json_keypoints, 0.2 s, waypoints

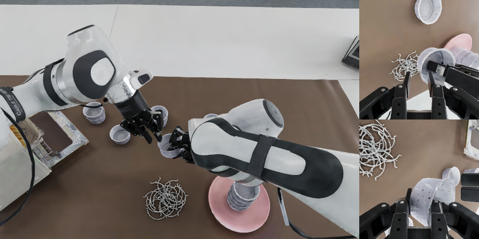R 471 23 143, 12 60 -79, 52 64 57, 25. L 497 82 185, -30 -41 -86, -8 -89 45, 32. Camera 151 16 792, 56 -2 -83, 0 -100 2
{"right": {"points": [456.4, -49.5, 237.5, 459.1, 8.5, 130.0, 482.6, 37.6, 155.9]}, "left": {"points": [532.4, 131.6, 288.3, 494.5, 58.9, 196.9, 498.6, 105.1, 173.3]}}

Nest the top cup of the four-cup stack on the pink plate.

{"right": {"points": [456.8, -49.5, 237.5, 465.5, 16.7, 137.3, 476.1, 29.4, 148.6]}, "left": {"points": [530.6, 123.5, 278.9, 494.5, 50.9, 186.7, 497.9, 96.8, 163.6]}}
